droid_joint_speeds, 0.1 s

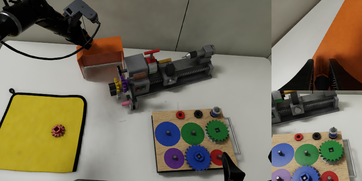R joints 6 0 -28 3 61 -2, 117 -285 267, 86 13 -50, 11 -99 -7, 100. L joints -11 120 -101 -25 47 49, 517 146 178, 41 -39 -82, -71 -70 -2, 14. Camera 6 -54 708, 51 3 -86, 6 -100 0

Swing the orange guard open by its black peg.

[0.00, 0.00, 0.00, 0.00, 0.00, 0.00, 0.00, 0.01, 0.36, -0.64, 0.01, 0.33, 0.03, 0.88]
